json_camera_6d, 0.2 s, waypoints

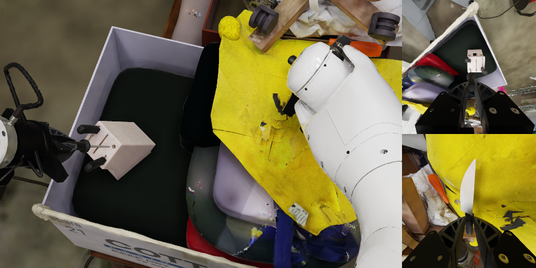R 181 -110 945, 7 -18 98, -60 78 18, 14. L -220 18 922, 39 4 92, -67 -67 32, 15. Camera 1258, 0 -41 -91
{"right": {"position": [0.181, -0.110, 0.945], "rotation": [0.797, 0.602, 0.049, -0.599, 0.779, 0.183], "gripper": 0.014}, "left": {"position": [-0.220, 0.018, 0.922], "rotation": [-0.628, 0.741, 0.237, -0.671, -0.670, 0.318], "gripper": 0.015}}

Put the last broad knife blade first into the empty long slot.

{"right": {"position": [0.181, -0.110, 0.945], "rotation": [0.797, 0.602, 0.049, -0.599, 0.779, 0.183], "gripper": 0.000}, "left": {"position": [-0.216, 0.018, 0.926], "rotation": [-0.628, 0.741, 0.237, -0.671, -0.670, 0.318], "gripper": 0.000}}
